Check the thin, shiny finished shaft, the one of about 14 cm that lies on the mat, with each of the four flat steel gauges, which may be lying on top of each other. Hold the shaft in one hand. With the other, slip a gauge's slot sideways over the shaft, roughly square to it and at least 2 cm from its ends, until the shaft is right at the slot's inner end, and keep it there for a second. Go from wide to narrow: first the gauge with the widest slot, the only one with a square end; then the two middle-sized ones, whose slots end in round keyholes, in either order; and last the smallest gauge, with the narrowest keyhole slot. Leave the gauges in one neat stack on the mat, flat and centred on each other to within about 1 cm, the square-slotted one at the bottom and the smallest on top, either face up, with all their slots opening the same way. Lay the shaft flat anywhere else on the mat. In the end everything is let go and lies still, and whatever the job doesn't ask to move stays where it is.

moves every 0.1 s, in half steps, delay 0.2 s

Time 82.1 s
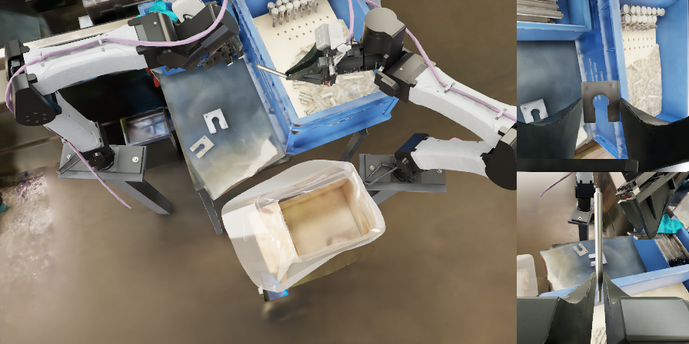C575 R513693354401511491490488599009 L484695377527565571580444521048

L560430466505490484490
L542454475505490484490
L519460485506488482490
L513458490506488482490
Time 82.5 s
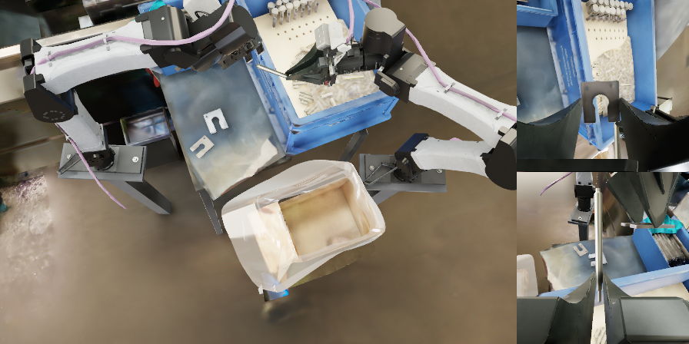C575 R513693354401511491490488599009 L495686370529563572578441521048

L511460491505490484490
L509462495506492485490
L505464494505492486490
L503464490505494486490
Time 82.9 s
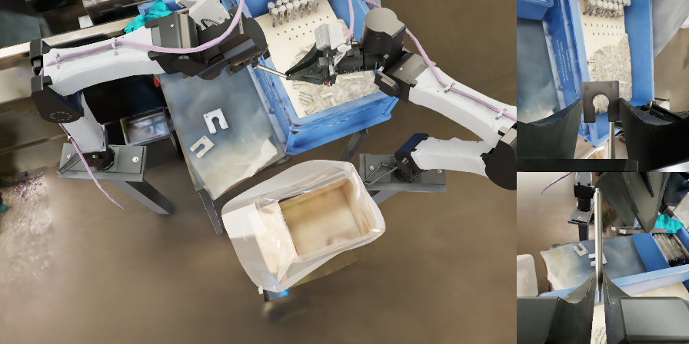C575 R513693354401511491490488599009 L497686367529562573576439522048

L504462489505494486490
L502464493505494486490
L502464499505494486490
L498464504505494486490
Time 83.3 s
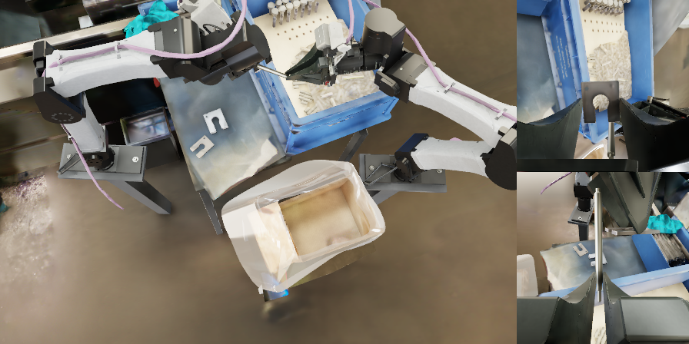C575 R513693354401511491490488599009 L498686365529562573576439522048

L499464506505494486490
L498466504506494488490
L498466504504494489490
L498468504504496489490
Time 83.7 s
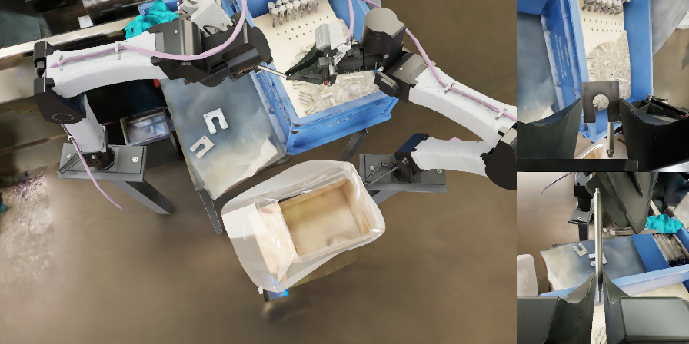C575 R513693354401511491490488599009 L498685365529562573576439522048

L498476504503496490490
L497486502
L497488500
L497490500
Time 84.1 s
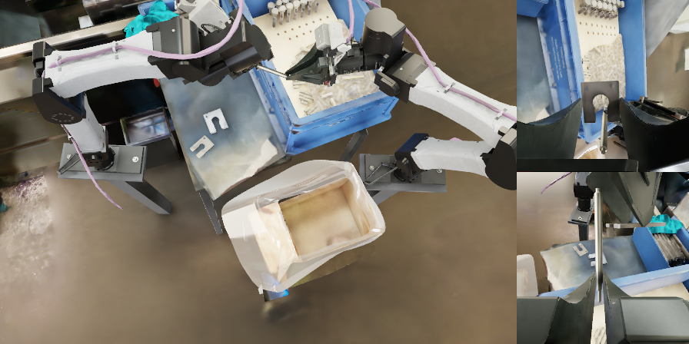C575 R513693354401511491490488599009 L498683365529560575573436523048

L497490500
L496492498
L496496498
L499502498
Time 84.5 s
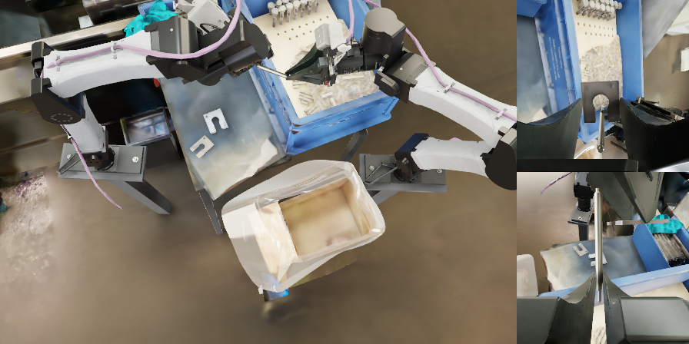C575 R513693354401511491490488599009 L498681365530559575572434523048

hold
L500504500
L500504500
L500504500
L500504500
L500504500
L500504500
L500504500
L501506494500502503490
L500506490498504504490
L503506485498506504490
L504506482498506504490
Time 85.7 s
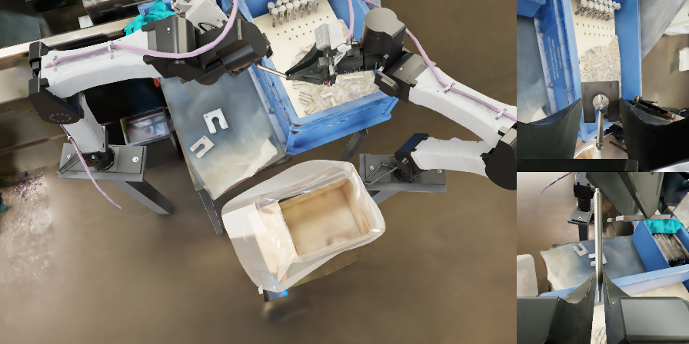C575 R513693354401511491490488599009 L498681365530559575571434523048

L506506475499508506490
L507506469498510504490
L508506468500510503490
L508506468500510503490
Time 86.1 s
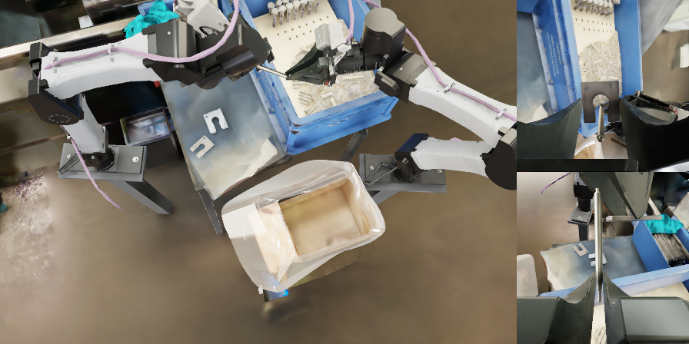C575 R513693354401511491490488599009 L499681361533559574572434520048

L508506471500510503490
L506506475500508503490
L504506479500506503490
L502506480501506504490
